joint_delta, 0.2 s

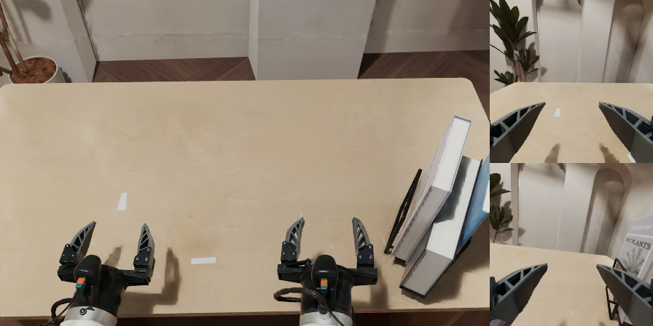R joints -107 -88 80 -109 -9 5 -12, 493 -163 159, 100 -4 -4, -4 -99 16, 85. L joints 109 -92 -89 -103 -1 -2 0, 481 190 106, 100 -1 -8, 0 -100 4, 84. Camera 90 -61 831, 61 5 -79, 8 -100 0

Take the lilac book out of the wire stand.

R494495508481507517494476
